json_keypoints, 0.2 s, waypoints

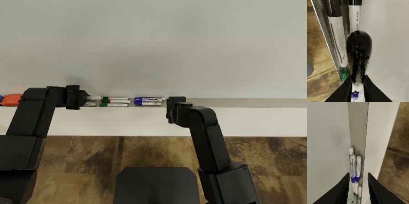R 497 -49 92, 59 17 -79, -80 0 -60, 30. L 559 343 63, 49 -26 -83, 86 0 51, 17. Base. Camera 218 26 622, 50 0 -87, 0 -100 0
{"right": {"points": [426.6, -69.4, 187.1, 517.4, -48.6, 107.3, 476.9, -48.6, 77.2]}, "left": {"points": [500.3, 373.6, 162.8, 575.3, 342.9, 72.4, 543.3, 343.0, 53.4]}, "base": [0.0, 0.0, 0.000]}

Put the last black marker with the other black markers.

{"right": {"points": [426.7, -68.8, 187.1, 517.9, -48.3, 107.5, 475.9, -48.9, 76.4]}, "left": {"points": [497.1, 401.7, 160.1, 567.9, 373.2, 66.4, 542.7, 373.1, 51.9]}}
